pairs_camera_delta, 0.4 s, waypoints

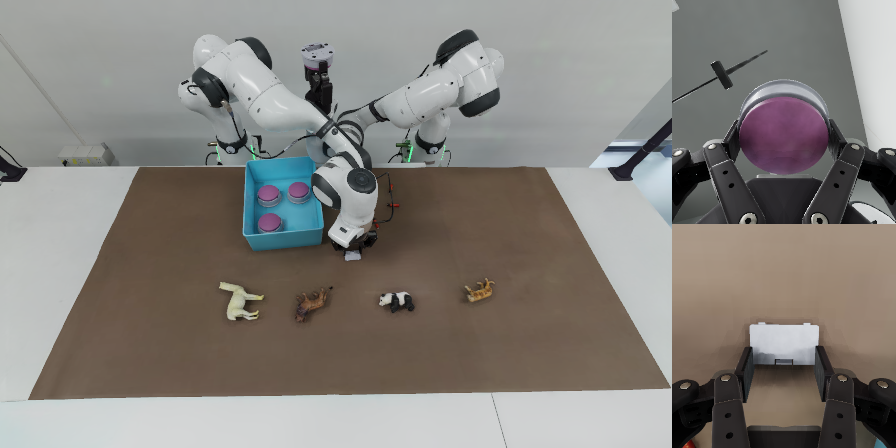R 52 86 1016, -2 55 83, -99 9 -8, 49. L -48 -434 817, 2 -58 -82, -40 -75 52, 80. Camera 891, 2 -58 -81

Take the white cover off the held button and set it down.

R: position x=-5 y=+4 z=-7 rotation rx=-2.2 ry=+0.4 rz=+0.3 grip=-19 | L: position x=+0 y=+1 z=+0 rotation rx=+0.3 ry=-0.2 rz=+0.0 grip=-40
